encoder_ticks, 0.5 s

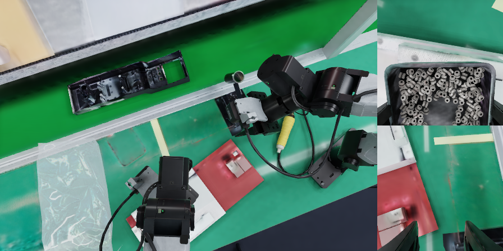R joints 24 73 46 -31 -28 -35, 248 -114 133, 25 62 -75, 92 -39 -2, 41. L joints -42 89 65 -63 -6 -49, 217 136 100, 11 5 -99, 13 -99 -4, 77. Camera 206 82 760, 19 -16 -97, -65 -76 0
2322,2874,2573,1692,1735,1653,41,1566,3065,2788,1333,1975,1485,77

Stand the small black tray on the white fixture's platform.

2322,2874,2573,1692,1735,1653,42,1515,2950,2678,1328,2012,1545,66
